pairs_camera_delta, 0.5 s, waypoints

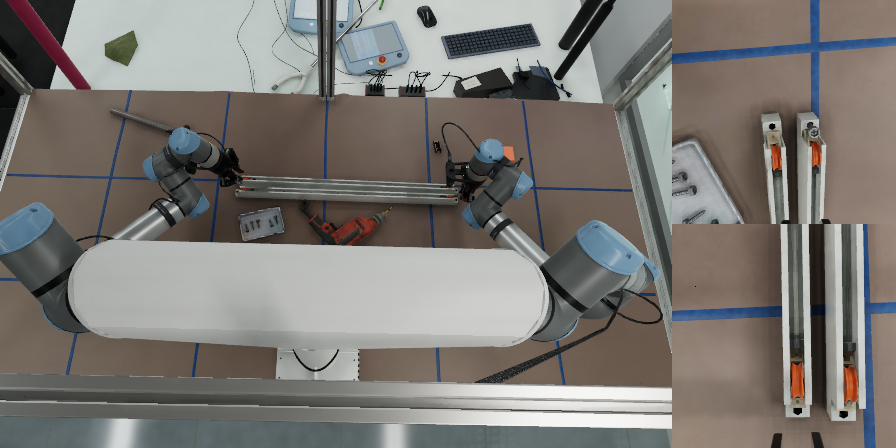R 455 -106 1683, -2 36 93, 3 -93 36, 22. L -333 -169 1616, 34 22 91, 8 -98 21, 24. Camera 1598, 2 -36 -93

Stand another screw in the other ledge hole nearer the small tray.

R: position x=+0 y=+0 z=+0 rotation rx=+0.0 ry=-0.3 rz=+0.1 grip=+1 | L: position x=-1 y=+13 z=-30 rotation rx=+2.0 ry=-3.9 rz=+2.9 grip=-1
